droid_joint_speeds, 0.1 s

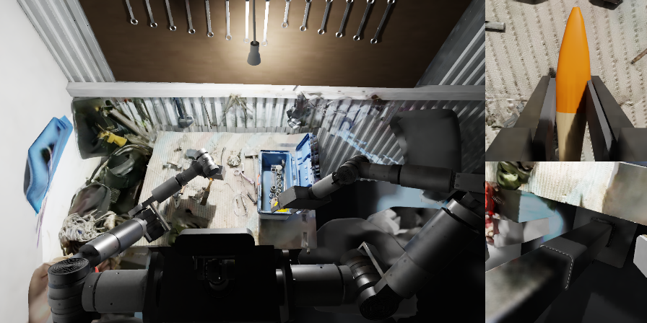R joints 57 61 -52 -120 156 36 30, 274 -212 350, 2 49 -87, 14 -87 -48, 80. L joints -130 -104 145 -70 -18 96 -44, 571 78 69, 20 -5 -98, -24 -97 0, 14. Camera -138 -50 1319, 54 -2 -84, -3 -100 1

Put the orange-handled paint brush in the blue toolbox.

[0.00, 0.00, 0.00, 0.00, 0.00, 0.00, 0.00, 0.00, -0.24, 0.04, 0.12, 0.04, -0.23, 0.10, -0.88, 1.00]
